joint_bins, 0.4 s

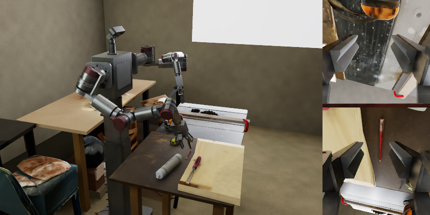R joints 151 -76 -78 -48 24 99 91, 552 -229 84, 18 39 -90, -98 -1 -20, 38. L joints 2 50 -14 -120 -78 90 75, 386 261 194, 26 -14 -96, -15 97 -18, 49. Camera 942 -1736 901, -32 88 -34, 94 34 0

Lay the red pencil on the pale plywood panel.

163 122 121 230 112 83 122 76 128 128 128 128 128 128 128 153
